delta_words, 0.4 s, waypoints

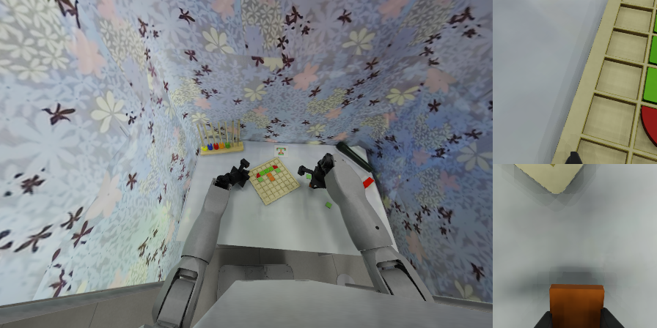R 347 781 364, -1 100 -1, 39 2 92, 23. L 8 805 452, 58 55 60, 71 1 -70, 0. Base. Camera 824, 0 85 53, 100 0 0

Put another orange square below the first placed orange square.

R left 112 down 1 away 7 ccw 26 close 7 L left 3 down 11 near 6 tipnear 1 tipleft 1 B500500500
